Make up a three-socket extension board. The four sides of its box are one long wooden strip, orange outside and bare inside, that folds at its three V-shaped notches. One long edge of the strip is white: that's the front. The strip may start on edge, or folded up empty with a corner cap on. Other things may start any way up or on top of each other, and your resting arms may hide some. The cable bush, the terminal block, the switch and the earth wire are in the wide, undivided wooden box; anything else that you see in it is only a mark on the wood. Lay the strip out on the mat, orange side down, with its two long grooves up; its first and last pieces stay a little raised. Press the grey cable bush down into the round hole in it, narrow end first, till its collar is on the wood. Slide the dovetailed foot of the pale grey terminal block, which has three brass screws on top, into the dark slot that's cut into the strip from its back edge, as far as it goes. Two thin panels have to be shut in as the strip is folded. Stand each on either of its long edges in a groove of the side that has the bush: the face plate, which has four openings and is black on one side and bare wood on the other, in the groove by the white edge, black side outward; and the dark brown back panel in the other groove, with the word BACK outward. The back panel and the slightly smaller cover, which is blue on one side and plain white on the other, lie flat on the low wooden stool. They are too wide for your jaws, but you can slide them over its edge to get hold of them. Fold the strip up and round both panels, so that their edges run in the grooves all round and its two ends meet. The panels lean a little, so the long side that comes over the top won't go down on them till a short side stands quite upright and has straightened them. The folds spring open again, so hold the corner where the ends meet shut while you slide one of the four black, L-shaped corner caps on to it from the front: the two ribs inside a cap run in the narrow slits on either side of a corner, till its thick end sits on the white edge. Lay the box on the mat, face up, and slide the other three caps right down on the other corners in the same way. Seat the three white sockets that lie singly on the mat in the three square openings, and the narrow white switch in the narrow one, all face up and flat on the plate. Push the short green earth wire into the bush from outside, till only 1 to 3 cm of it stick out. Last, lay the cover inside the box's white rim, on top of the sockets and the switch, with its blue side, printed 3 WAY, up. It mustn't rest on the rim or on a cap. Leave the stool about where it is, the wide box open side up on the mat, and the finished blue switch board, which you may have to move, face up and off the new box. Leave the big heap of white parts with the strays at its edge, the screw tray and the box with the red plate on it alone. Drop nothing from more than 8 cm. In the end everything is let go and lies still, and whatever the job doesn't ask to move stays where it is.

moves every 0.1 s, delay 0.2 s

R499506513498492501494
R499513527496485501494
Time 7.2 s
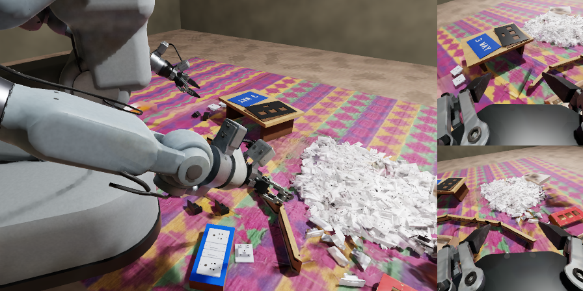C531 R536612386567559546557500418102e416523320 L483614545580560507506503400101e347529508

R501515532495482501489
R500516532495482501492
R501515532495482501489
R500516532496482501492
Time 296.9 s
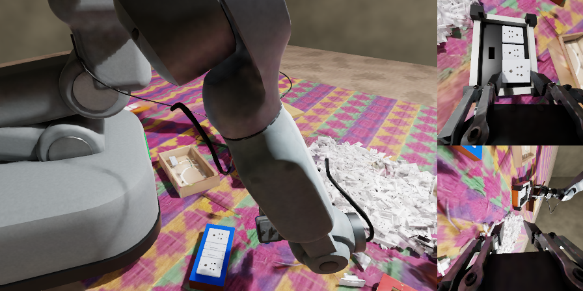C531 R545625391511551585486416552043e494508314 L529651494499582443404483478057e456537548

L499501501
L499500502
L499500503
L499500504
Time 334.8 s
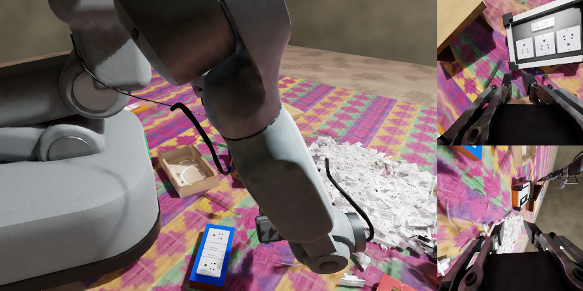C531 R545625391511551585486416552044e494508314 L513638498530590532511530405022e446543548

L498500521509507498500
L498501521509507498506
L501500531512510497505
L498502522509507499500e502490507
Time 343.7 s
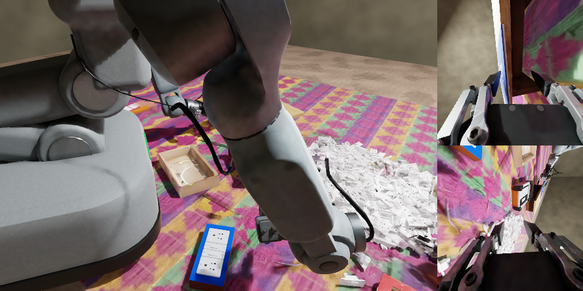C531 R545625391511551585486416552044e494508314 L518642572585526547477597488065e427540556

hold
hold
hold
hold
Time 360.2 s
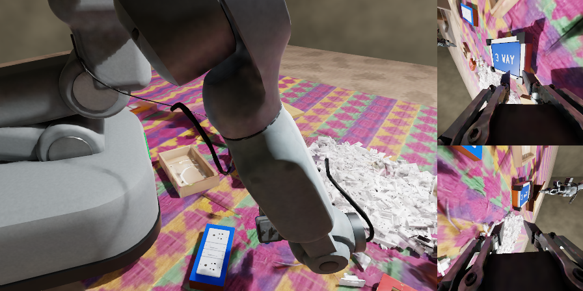C531 R545625391511551585486416552044e494508314 L530633514515574434484567572026e471500557

hold
hold
hold
hold
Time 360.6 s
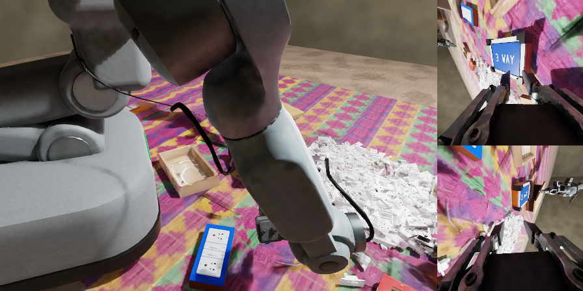C531 R545625391511551585486416552044e494508314 L530633514515574434484567572026e471500557

done
